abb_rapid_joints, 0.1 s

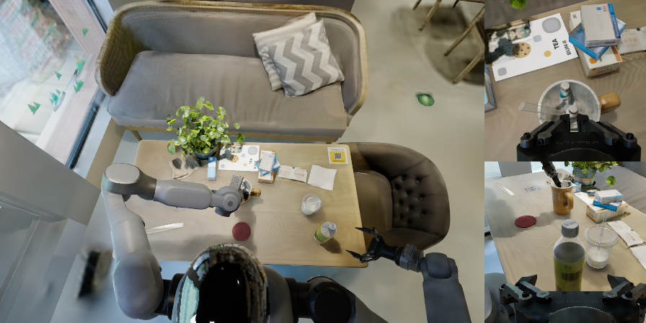R joints -145 30 81 93 43 21 -68, 220 -442 184, 41 70 -58, 87 -50 1, 99. L joints -14 -59 83 -112 -128 7 -60, 438 -1 120, 45 -16 -88, -34 -94 0, 11. Camera 12 -33 1296, 44 3 -90, 3 -100 -2
T_ROB_R: MoveAbsJ [-144.6,30.2,80.8,92.6,42.7,21.0,-68.5], vmax, fine, tool0;
T_ROB_R: g_MoveTo 99.1;
T_ROB_L: MoveAbsJ [-13.5,-58.9,83.4,-112.0,-128.0,7.1,-60.4], vmax, fine, tool0;
T_ROB_L: g_MoveTo 10.6;

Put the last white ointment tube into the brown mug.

T_ROB_R: g_MoveTo 100.0;
T_ROB_L: MoveAbsJ [-12.9,-58.9,83.8,-111.4,-127.3,6.9,-59.8], vmax, fine, tool0;
T_ROB_L: g_MoveTo 8.2;
